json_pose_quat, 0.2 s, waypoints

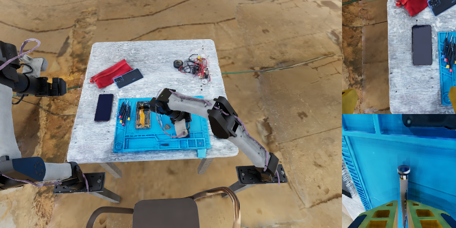R 275 -91 25, 14 -50 -85, 2 86 -50, 8. L 274 439 311, 49 -2 -87, -1 -100 2, 94. Camera -170 13 876, 49 -3 -87, -5 -100 0
{"right": {"position": [0.275, -0.091, 0.025], "rotation": [0.071, -0.009, 0.963, -0.261], "gripper": 0.008}, "left": {"position": [0.274, 0.439, 0.311], "rotation": [0.010, 0.968, -0.001, 0.251], "gripper": 0.094}}

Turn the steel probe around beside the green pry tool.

{"right": {"position": [0.274, -0.094, 0.027], "rotation": [0.066, -0.011, 0.962, -0.265], "gripper": 0.019}}
